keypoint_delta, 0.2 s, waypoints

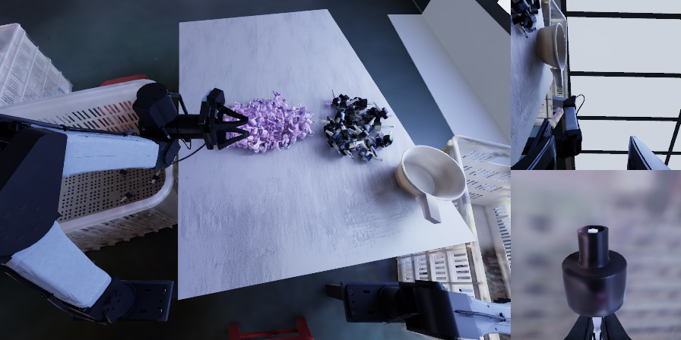R 793 941 -115, 21 98 -4, 98 -21 2, 7. L -29 373 307, 100 1 0, 1 -100 1, 46. Camera 572, 0 89 46, 100 0 0

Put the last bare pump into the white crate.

R499500502504499504489502503 L498500501500495501500504501
